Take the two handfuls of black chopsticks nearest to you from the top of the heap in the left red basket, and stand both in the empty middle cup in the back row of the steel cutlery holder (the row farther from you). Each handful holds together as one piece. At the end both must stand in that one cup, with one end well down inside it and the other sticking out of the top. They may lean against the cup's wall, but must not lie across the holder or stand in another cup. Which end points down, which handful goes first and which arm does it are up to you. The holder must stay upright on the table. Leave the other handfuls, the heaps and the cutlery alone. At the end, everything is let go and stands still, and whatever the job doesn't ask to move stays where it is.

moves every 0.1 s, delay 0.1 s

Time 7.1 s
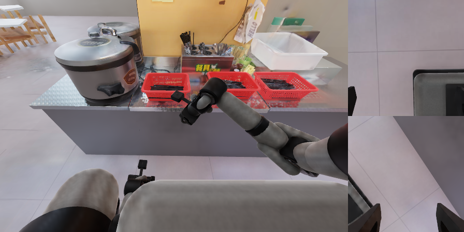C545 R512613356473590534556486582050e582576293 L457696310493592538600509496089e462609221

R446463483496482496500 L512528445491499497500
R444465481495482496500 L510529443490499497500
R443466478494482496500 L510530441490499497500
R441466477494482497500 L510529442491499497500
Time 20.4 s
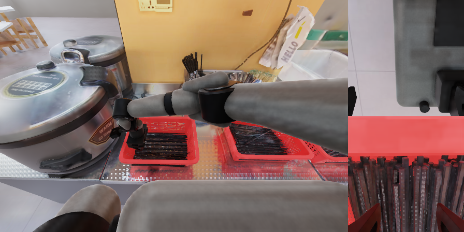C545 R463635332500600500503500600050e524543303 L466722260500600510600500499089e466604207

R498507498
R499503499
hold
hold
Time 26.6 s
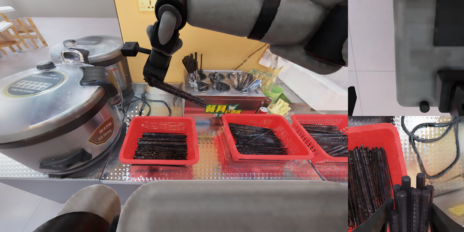C545 R482563359466588534523473594037e567513303 L466722260500600510600500499089e466604207

R547457532512506513490
R550460531511507513490
R552464531511507513490
R552466531511506513490
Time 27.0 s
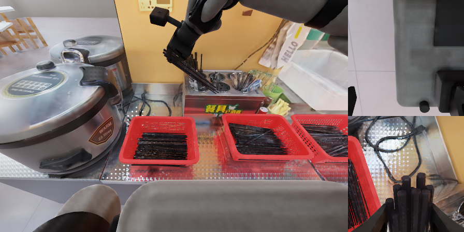C545 R500546370455574550536464586037e585511295 L466722260500600510600500499089e466604207

R552466532512506513490e536511480
R552466533512507513490e532514482
R550470535512507514490
R550473536512506515490
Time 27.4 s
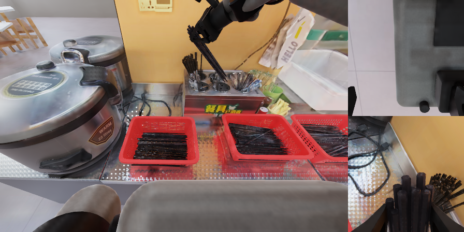C545 R520533382447556564550459577037e599515288 L466722260500600510600500499089e466604207

R547473541514507516490
R548475547514509516490
R540482551513509516490
R534486555513508517490
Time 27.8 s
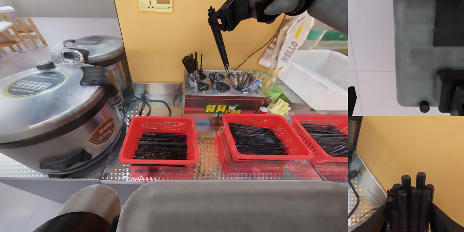C545 R538523399444531577565459564037e603522286 L466722260500600510600500499089e466604207

R527501554510508519490
R525514551505509520490
R523525541500508517490
R520525532498507514490e482528517
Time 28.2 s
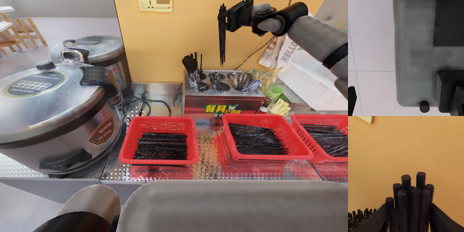C545 R551526420450510586581472551037e598534295 L466722260500600510600500499089e466604207

R514518520498504509490e487520511
R506510512499502506490
R502503506500501503490
R500495503
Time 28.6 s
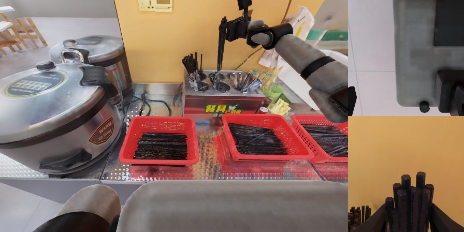C545 R556535427454509588587483547037e594541299 L466722260500600510600500499089e466604207

R503492501
R503492501
R503493501
R503493501
R502494501
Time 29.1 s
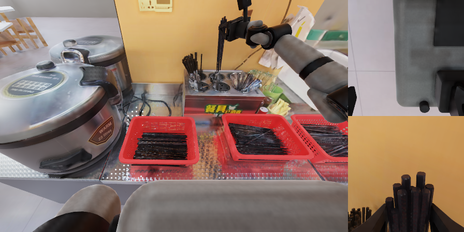C545 R556535428454508588587484547037e593541299 L466722260500600510600500499089e466604207

R501497501
R500497501
R499497500
R500498500
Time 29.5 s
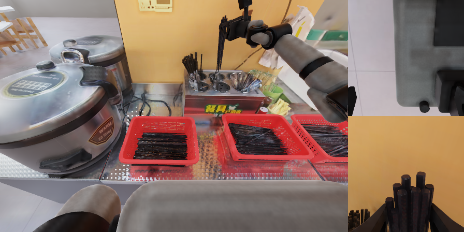C545 R556534428454507589587483546037e593541299 L466722260500600510600500499089e466604207

R500498500
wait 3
R501507501499500501490
R503514501498501502490
R505528503497501502490
R506539504496501503490
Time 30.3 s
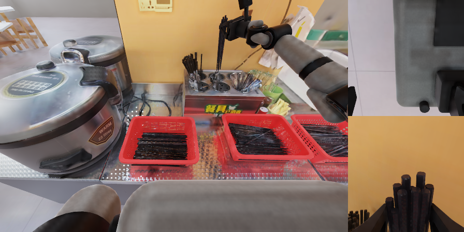C545 R556535428454507589587484546037e593542299 L466722260500600510600500499089e466604207

R507551505494502503490
R507555504494501503490
R505554504494501503490
R504554504494501503490
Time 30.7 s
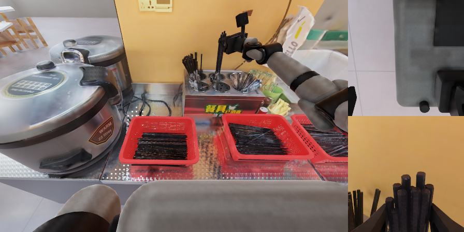C545 R560552430457510590589490544037e592548300 L466722260500600510600500499089e466604207

R503547503495500503490
R502541503496500503490
R502532502497500502490e491516502
R499524501
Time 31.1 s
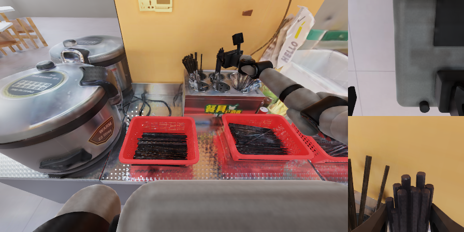C545 R563568432458514590590495543036e589554300 L466722260500600510600500499089e466604207

R498519500498500502490
R496514500
R499509500
R500506499
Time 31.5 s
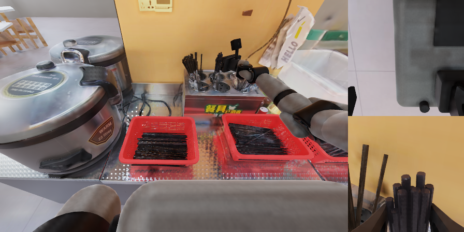C545 R563574432458514590590497543036e586557301 L466722260500600510600500499089e466604207

R498504499
R499504499
R499504499
R498504499
R499504499
R499502499
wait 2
R501501500499500500516
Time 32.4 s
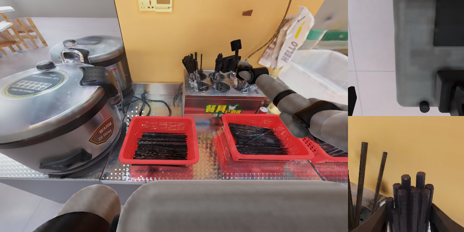C545 R563575432458514590590498543036e586558301 L466722260500600510600500499089e466604207

R500501500499500500516
R500501500499500500514
hold
hold
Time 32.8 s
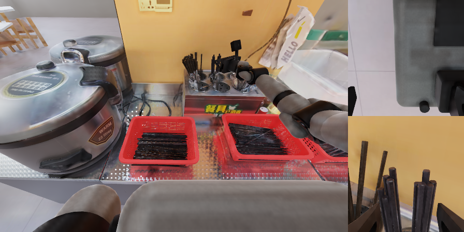C545 R563575432458514589590498543051e586558301 L466722260500600510600500499089e466604207

hold
hold
R503493493
R506487487500499499500
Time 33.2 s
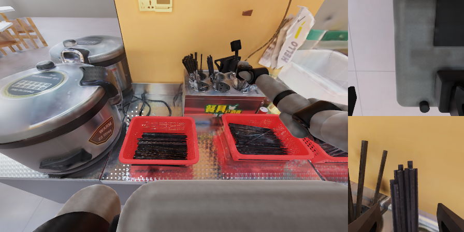C545 R562575432457514589590499543051e588557300 L466722260500600510600500499089e466604207

R518476474497501496500
R526474463493502494500
R529470458491501492500
R531472458489501491500
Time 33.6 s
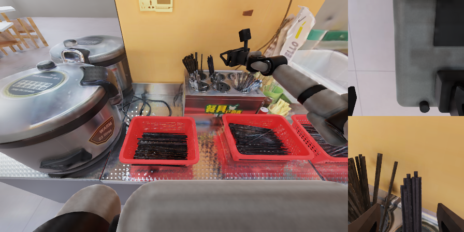C545 R566563421456520588589498545051e600552292 L466722260500600510600500499089e466604207

R525479467491501492500
R518478476494501494500
R511491488496501496500
R505498496
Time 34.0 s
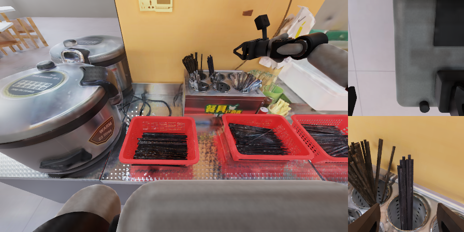C545 R574554408459534584589496545051e610540283 L466722260500600510600500499089e466604207

R503503499e501505499
R502504500e500505500
R501504500
R502504500
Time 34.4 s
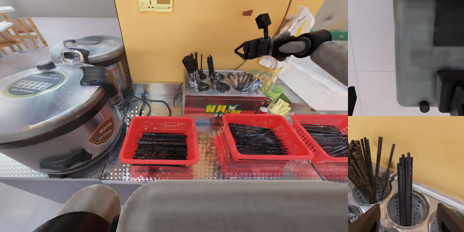C545 R575553408459535584589496545051e610540282 L466722260500600510600500499089e466604207

hold
hold
hold
hold
hold
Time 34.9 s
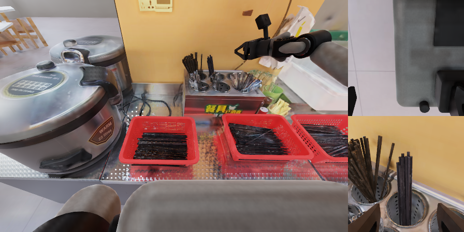C545 R575554408459536584589495545051e610540282 L466722260500600510600500499089e466604207

hold
hold
hold
hold
